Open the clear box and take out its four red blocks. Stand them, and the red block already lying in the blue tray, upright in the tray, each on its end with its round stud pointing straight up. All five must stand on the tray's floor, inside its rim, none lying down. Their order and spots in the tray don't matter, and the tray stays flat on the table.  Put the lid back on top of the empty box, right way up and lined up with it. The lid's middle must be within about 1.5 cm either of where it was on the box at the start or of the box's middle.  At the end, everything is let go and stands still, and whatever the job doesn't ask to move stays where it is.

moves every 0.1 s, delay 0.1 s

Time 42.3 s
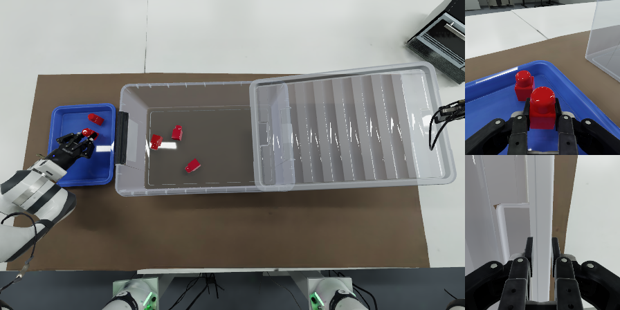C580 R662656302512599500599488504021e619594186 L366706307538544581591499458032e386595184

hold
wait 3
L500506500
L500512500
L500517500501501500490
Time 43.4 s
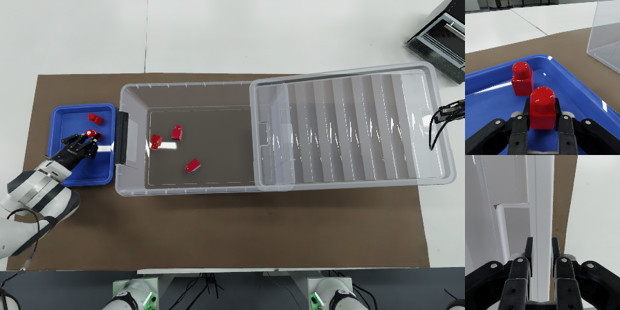C580 R662656302512599500599488504021e619594186 L366712307539542582590499457032e384598187

L500504502
L500504500
L500504500
L500504500499500501524
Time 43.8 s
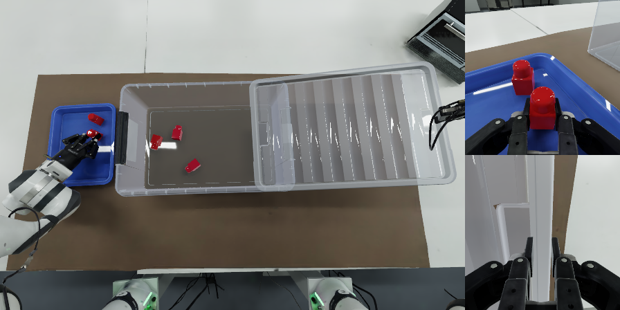C580 R662656302512599500599488504021e619594186 L366712307539542582590499457032e384598188

L500504500499500501524
L500504500499500501524
L500504500500500501516
L500503500
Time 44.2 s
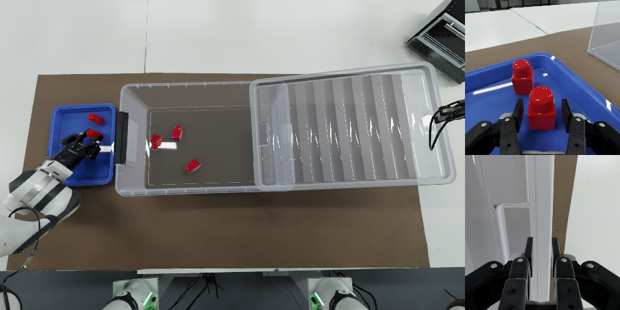C580 R662656302512599500599488504021e619594186 L366713307539542582590499457055e384599188

L500502500
hold
hold
hold
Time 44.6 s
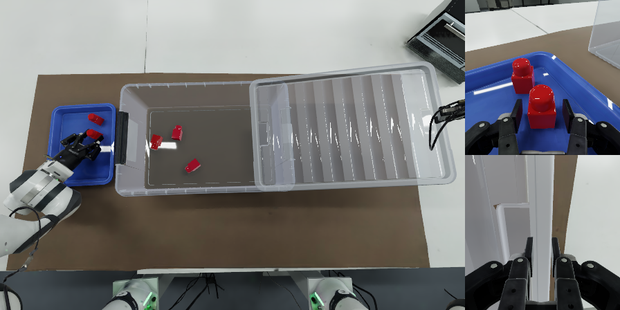C580 R662656302512599500599488504021e619594186 L366713307539542582590500457056e384598187

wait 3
L501490500
L501480499
L504457497
L508437493
L520421486496502500500
L532414476494505500500
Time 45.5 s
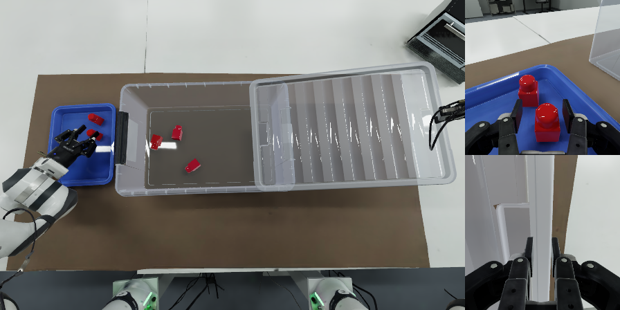C580 R662656302512599500599488504021e619594186 L366703310538540583591501458056e385596184

L547418466491507501507
L557424459489509502507
L566435456486510503509
L571443455485510505500
